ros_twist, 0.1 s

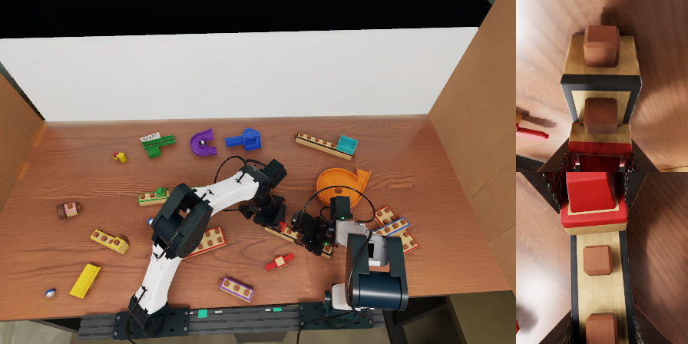R 231 -180 23, 28 55 -79, 88 -47 -1, 32. L 264 -118 50, -21 -41 -89, 88 -48 1, 31. Camera -150 -30 964, 56 -2 -83, -4 -100 0

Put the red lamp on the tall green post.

right_twist: {linear: {x: 0.008, y: -0.012, z: 0.002}, angular: {x: -0.19, y: 0.09, z: -0.05}}
right_gripper: {position: 0.000}
left_twist: {linear: {x: -0.007, y: 0.022, z: 0.010}, angular: {x: 0.12, y: 0.04, z: 0.03}}
left_gripper: {position: 0.000}
